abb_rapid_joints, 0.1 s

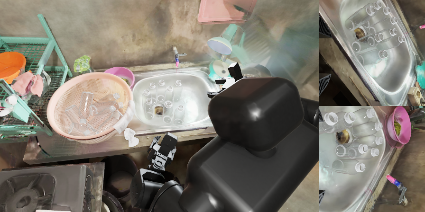R joints 25 -14 -31 -153 -8 70 39, 370 -333 165, 79 23 -57, 27 -96 -1, 94. L joints 16 44 -27 -161 -4 61 -25, 282 36 140, 47 -64 -61, -88 -42 -23, 55. Camera -4 316 972, 45 -38 -81, -63 -78 2
T_ROB_R: MoveAbsJ [24.7,-14.4,-30.6,-152.8,-7.7,69.8,39.2], vmax, fine, tool0;
T_ROB_R: g_MoveTo 94.4;
T_ROB_L: MoveAbsJ [15.6,44.2,-26.5,-160.6,-3.5,61.1,-24.8], vmax, fine, tool0;
T_ROB_L: g_MoveTo 54.7;

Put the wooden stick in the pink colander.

T_ROB_L: MoveAbsJ [-3.5,43.4,-40.7,-157.3,-4.5,68.9,-31.3], vmax, fine, tool0;
T_ROB_L: g_MoveTo 45.2;
